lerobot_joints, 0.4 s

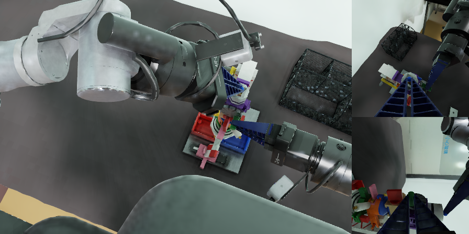R joints -21 -40 19 -97 -116 61 99, 348 -15 243, 3 98 -21, 1 21 98, 11. L joints -51 57 -32 -127 69 62 80, 392 7 316, 37 -67 -64, -88 -48 -1, 9. Camera 114 21 892, 30 12 -95, 36 -93 0
{"right_j1.pos": -21.0, "right_j2.pos": -39.9, "right_j3.pos": 19.2, "right_j4.pos": -97.0, "right_j5.pos": -115.6, "right_j6.pos": 61.0, "right_j7.pos": 98.7, "right_grip.pos": 10, "left_j1.pos": -50.7, "left_j2.pos": 57.2, "left_j3.pos": -31.8, "left_j4.pos": -126.9, "left_j5.pos": 68.8, "left_j6.pos": 62.5, "left_j7.pos": 80.4, "left_grip.pos": 8}

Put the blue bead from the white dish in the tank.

{"right_j1.pos": -21.0, "right_j2.pos": -39.9, "right_j3.pos": 19.2, "right_j4.pos": -97.0, "right_j5.pos": -115.6, "right_j6.pos": 61.0, "right_j7.pos": 98.7, "right_grip.pos": 6, "left_j1.pos": -50.7, "left_j2.pos": 57.2, "left_j3.pos": -31.7, "left_j4.pos": -126.9, "left_j5.pos": 68.8, "left_j6.pos": 62.5, "left_j7.pos": 80.4, "left_grip.pos": 19}
